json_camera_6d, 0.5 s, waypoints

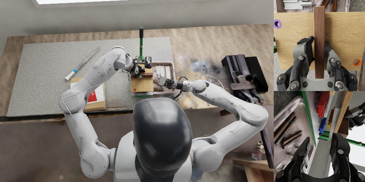R 160 -55 1008, -93 -13 33, -28 -32 -91, 43. L 29 -106 971, 52 27 81, 3 94 -33, 22. Camera 1015, -1 -34 -94
{"right": {"position": [0.160, -0.055, 1.008], "rotation": [-0.227, 0.937, -0.265, -0.275, -0.323, -0.906], "gripper": 0.043}, "left": {"position": [0.029, -0.106, 0.971], "rotation": [0.856, -0.192, -0.480, 0.027, 0.944, -0.330], "gripper": 0.022}}

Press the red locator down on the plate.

{"right": {"position": [0.162, -0.055, 1.009], "rotation": [-0.230, 0.937, -0.264, -0.277, -0.323, -0.905], "gripper": 0.044}, "left": {"position": [0.028, -0.102, 0.978], "rotation": [0.856, -0.193, -0.480, 0.029, 0.944, -0.329], "gripper": 0.008}}
